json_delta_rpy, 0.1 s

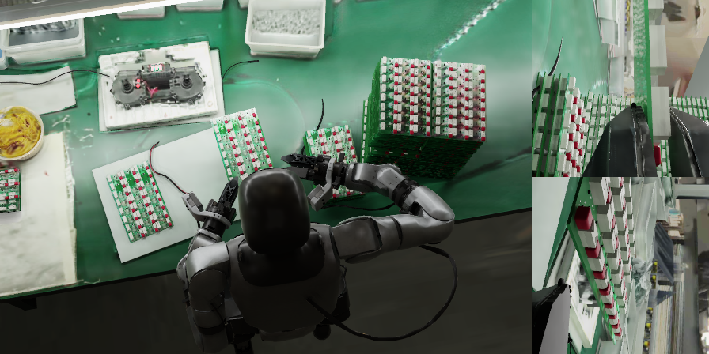R 233 -59 141, 40 90 -17, 9 15 98, 55. L 221 61 113, 84 -54 -4, 4 -1 100, 8. Camera -271 75 1504, 33 -6 -94, -17 -99 0

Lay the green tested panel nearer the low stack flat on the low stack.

{"right": {"position": {"x": 2.6, "y": 1.0, "z": -6.4}, "rotation": {"roll": 2.6, "pitch": -1.3, "yaw": 0.0}, "grip": 0.73}, "left": {"position": {"x": 0.0, "y": 0.2, "z": -0.3}, "rotation": {"roll": 0.2, "pitch": 0.1, "yaw": -0.1}, "grip": 0.00}}
